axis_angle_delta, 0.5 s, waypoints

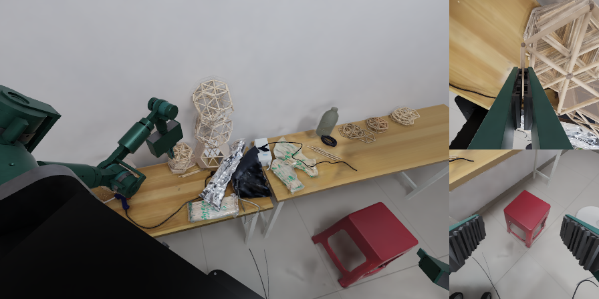R 541 -468 195, 72 0 -69, -1 -100 -1, 80. L 446 567 190, 1 0 -100, 99 -13 0, 3. Base. Head 30 50. Camera 47 40 969, 55 33 -77, 51 -86 -1

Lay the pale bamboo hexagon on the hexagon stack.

right position: 0.0 0.0 0.0; rotation: 0.80 -0.32 -0.51 0.1
left position: 0.9 0.4 -0.2; rotation: 0.52 -0.17 -0.84 0.2; gripper: 0.0
base: 0.0 0.0 -0.1
head: -0.1 0.0
